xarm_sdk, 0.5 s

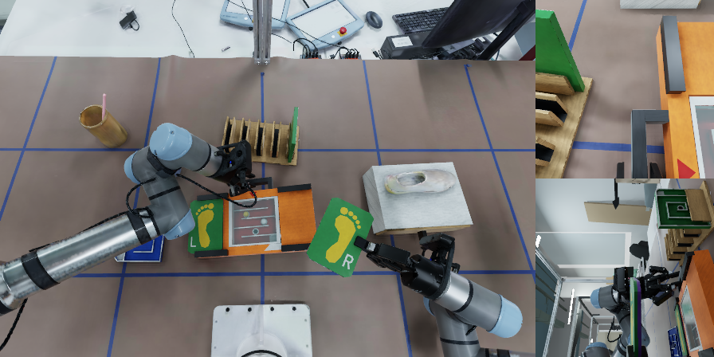R 261 -220 221, 49 87 0, 0 0 -100, 7. L 467 29 64, 2 -53 -85, -100 -4 0, 28. Camera 191 -3 820, 35 -2 -94, -2 -100 2
right.set_servo_cartesian([260.6, -220.0, 221.4, -90.1, -0.2, -29.3])
right.set_gripper_position(69)
left.set_servo_cartesian([466.7, 28.9, 63.6, -180.0, -31.8, -87.7])
left.set_gripper_position(272)

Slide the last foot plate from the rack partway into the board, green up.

right.set_servo_cartesian([260.6, -219.9, 221.3, -90.1, -0.2, -29.3])
right.set_gripper_position(0)
left.set_servo_cartesian([464.8, 23.8, 56.5, -180.1, -31.8, -87.8])
